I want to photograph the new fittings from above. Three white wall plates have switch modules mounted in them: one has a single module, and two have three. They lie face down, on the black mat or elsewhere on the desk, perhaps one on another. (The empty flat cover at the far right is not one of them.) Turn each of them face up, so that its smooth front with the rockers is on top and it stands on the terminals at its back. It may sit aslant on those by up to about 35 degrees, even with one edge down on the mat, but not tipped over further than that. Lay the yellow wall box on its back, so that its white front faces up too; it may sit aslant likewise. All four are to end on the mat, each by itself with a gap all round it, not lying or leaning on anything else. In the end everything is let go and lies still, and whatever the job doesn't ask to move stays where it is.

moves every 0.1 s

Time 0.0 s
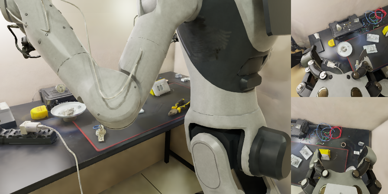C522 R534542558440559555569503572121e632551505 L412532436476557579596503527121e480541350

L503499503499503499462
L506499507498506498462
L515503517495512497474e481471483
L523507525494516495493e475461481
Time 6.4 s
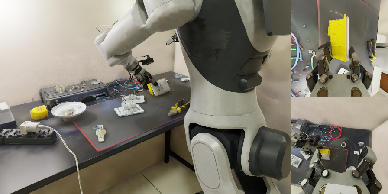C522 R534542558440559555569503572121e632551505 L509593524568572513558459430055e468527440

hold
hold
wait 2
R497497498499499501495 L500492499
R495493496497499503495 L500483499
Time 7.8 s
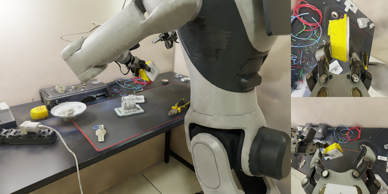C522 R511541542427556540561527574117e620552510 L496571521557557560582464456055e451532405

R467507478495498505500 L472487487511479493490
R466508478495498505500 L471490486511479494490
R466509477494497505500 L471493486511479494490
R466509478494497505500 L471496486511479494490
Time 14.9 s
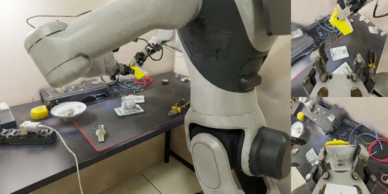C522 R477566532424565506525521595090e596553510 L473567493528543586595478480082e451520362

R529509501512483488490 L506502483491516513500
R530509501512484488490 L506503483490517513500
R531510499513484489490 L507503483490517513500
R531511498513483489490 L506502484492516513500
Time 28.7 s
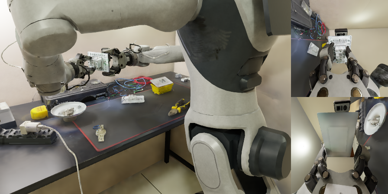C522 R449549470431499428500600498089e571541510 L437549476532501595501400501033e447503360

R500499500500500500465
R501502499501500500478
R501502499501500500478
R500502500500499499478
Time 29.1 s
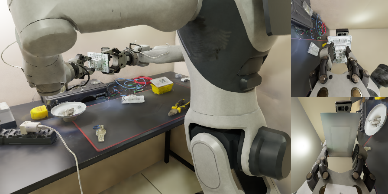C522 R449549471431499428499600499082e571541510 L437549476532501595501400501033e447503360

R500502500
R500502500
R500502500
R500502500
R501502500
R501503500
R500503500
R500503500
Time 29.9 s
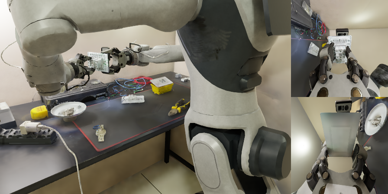C522 R449548470431499427500600499082e570541510 L437549476532501595501400500033e447503360

R500503500 L500500500500500500534
R500503500 L500500500500500500534
L500501500500500500526
R500497499 L499504498499500500507
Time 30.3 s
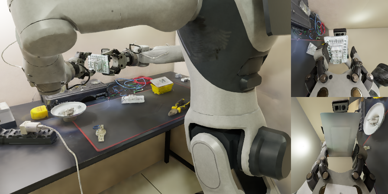C522 R449550470431500427501600499082e570541509 L438548477532500595502400499065e447503360

R500497500 L499504498
R500497500 L498503498
R500497500 L498502499
R500498500 L498502499
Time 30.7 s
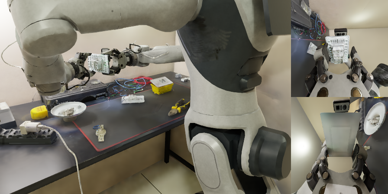C522 R449550470432500427501600499082e570541510 L438548477532500595501400500065e447503360

hold
R505499507 L497500494
R509499514 L494500489
R514503520507499499490 L486501479
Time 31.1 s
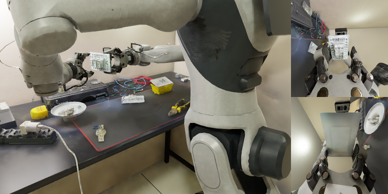C522 R452549473432500427501600500082e572540512 L436548473533500595501400500065e447502359

R518506519514496497490 L482501472
R523507517520494496490 L479502470
R527509515522493496490 L480502472
R533512515523492495490 L484502477
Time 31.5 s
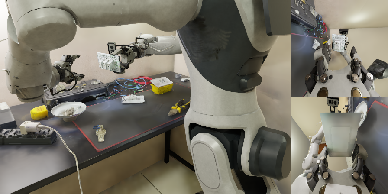C522 R460552478439521424504597524082e577535519 L429548463533500595501400500065e448499357

R537515515523492495490 L487501482
R541516515523493496490e526487518 L492501488
R543518515523493495490e528489516 L495501492
R545518514521493495490 L498501496
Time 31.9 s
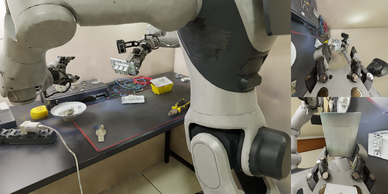C522 R476559483450550430506583555082e586529527 L426548458532500595501400500065e448498356

R546519513522493495490 L499500498
R549523513523492495490 L499500500
R548523512522492495490
R547525512522493495490
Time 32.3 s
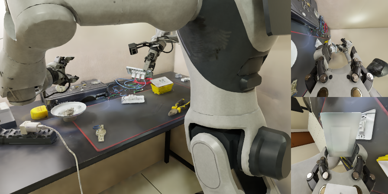C522 R497569489463576447503558582082e598522533 L425549457532501595502400500065e448498356

R546525511522493495490
R543525510522492495490e520492504
R540525509522492495490e515493503
R535526506521492495490
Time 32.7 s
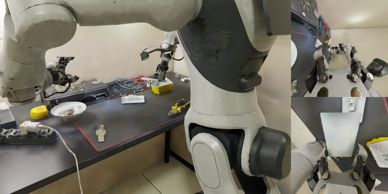C522 R514579493473592472496528596082e605518535 L425549457532501595502400500065e448498356

R532526505521492495490
R524524504519493495490
R519523502516494496490
R510523500510496498490
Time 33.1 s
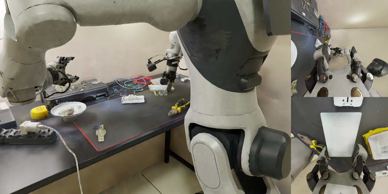C522 R523589495480598495488503599082e604516535 L425549457532501595501400500065e448498356

R507524498504498498490e493501499
R503520499e495501500
R502515501
R500510502
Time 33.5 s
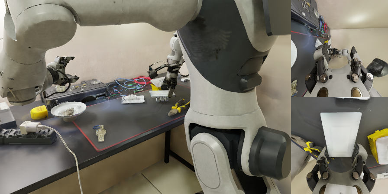C522 R524596495481598497487501599082e602517535 L425549457532501595502400500065e448498356

R501508501
R500504501
R500502501
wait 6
R500502500
R500504500
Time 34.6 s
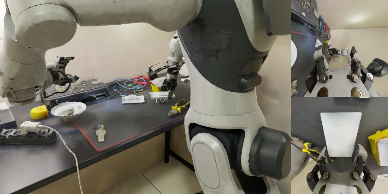C522 R524597495481598497487501599082e602517535 L425549457532501595502400500065e448498356

R500500500
R500500500
hold
hold
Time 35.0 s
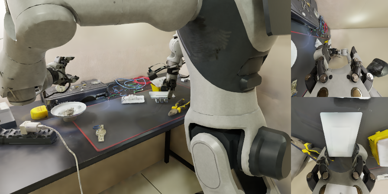C522 R523597495481598497487501599082e602518535 L425549457532501595502400500065e448498356

hold
hold
R501500500500500500531
R501500500500500500531
R500500500500500500524
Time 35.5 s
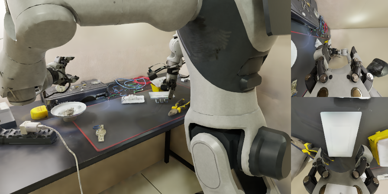C522 R523597495481598497487501599108e602518535 L425549457532501595502400500065e448498356

R500500500500500500506
hold
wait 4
R500491500
R500483500
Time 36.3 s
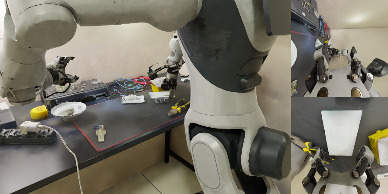C522 R524596495482598496487501599111e602516535 L425549457532501595502400500065e448498356

R498468501501498501500
R498459502502496501500
R497469503506488500500
R497485504510480499500
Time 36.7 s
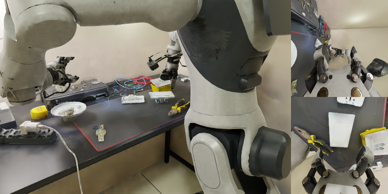C522 R524584496483599500475496597111e600510537 L425549457532501595502400500065e448498356

R498493504511477498500e480473502
R498493504510478497500e480470502
R498493507511478497500
R497494508511478497500
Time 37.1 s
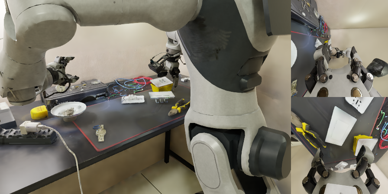C522 R524582498486599509444484582111e594500537 L425549457532501595502400500065e448498356

R498496508511478497500
R498496508511478498500e487472497
R499496508510478497500e487469497
R499495511511477497500
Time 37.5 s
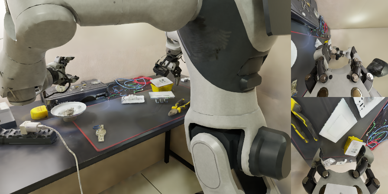C522 R523580501486597518423478560111e589492536 L425549457532501595502400500065e448498356

R499496511511477497500
R500498510510478497500
R499498510510478497500e495480496
R500498511510478497500e496480496
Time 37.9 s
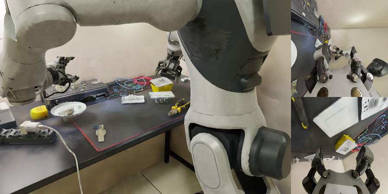C522 R523579507481594528406474524111e588485535 L425549457532501595502400500065e448498356

R501497512511477497500
R502498512511478497500
R502499511510478497500
R502500511510478497500
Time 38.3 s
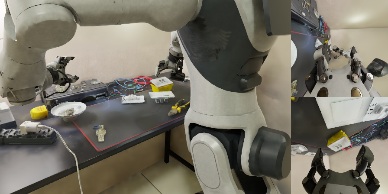C522 R523578512474590536403477487111e589481534 L425549457532501595502400500065e448498356

R504500512510479497500
R505500512510479496500
R505500512510479496500
R505500512509479497500
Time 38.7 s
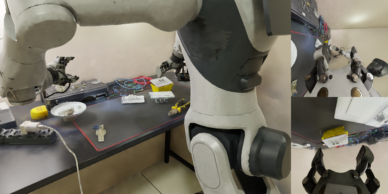C522 R523578517465585539413486453111e592477534 L425549457532501595502400500065e448498356

R507500512509479496500
R508500513509480496500e499470490
R508500513509480496500e494464486
R509498516510479494500
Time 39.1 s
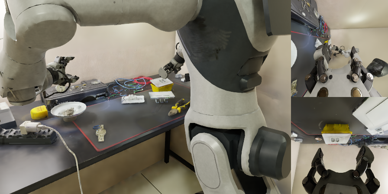C522 R525579522458583538431498428111e594468531 L425549457532501595502400500065e448498356

R518499518506481493500
R525499522504483492500
R534498523501486488500
R538496522498487485500
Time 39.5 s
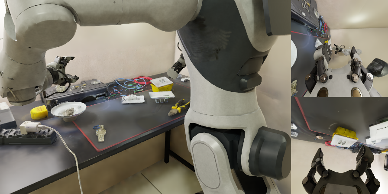C522 R535579527460587530450506414111e597457526 L425549457532501595502400500065e448498356

R545494524496489483500
R552493527495491481500
R555494527494492480500
R556495527494492480500
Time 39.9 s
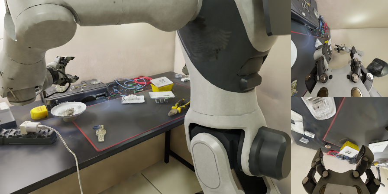C522 R558578535485598513469508405111e600445517 L425549457532501595502400500065e448498356

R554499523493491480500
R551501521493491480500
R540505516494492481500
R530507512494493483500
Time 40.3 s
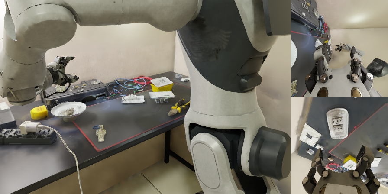C522 R577579542512599501483503402111e596445516 L425549457532501595502400500065e448498356

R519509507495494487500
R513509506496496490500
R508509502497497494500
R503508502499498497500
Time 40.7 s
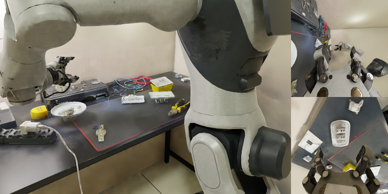C522 R582583544524597497488500401111e591449519 L425549457532501595502400500065e448498356

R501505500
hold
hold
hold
